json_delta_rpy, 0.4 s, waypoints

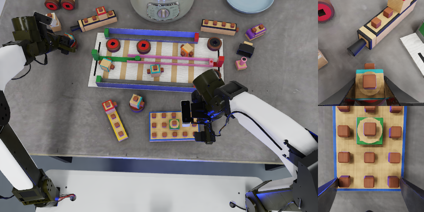R 230 -128 40, -2 26 -97, 100 6 -1, 77. L 523 320 43, 65 -28 -71, -39 -92 1, 31. Camera -2 -28 795, 35 2 -94, 3 -100 -1

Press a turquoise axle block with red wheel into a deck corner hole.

{"right": {"position": {"x": 0.4, "y": 1.9, "z": 33.8}, "rotation": {"roll": 0.7, "pitch": -0.4, "yaw": 0.0}, "grip": 0.41}, "left": {"position": {"x": -6.1, "y": 1.5, "z": 35.9}, "rotation": {"roll": 0.1, "pitch": -0.4, "yaw": 0.5}, "grip": 0.00}}
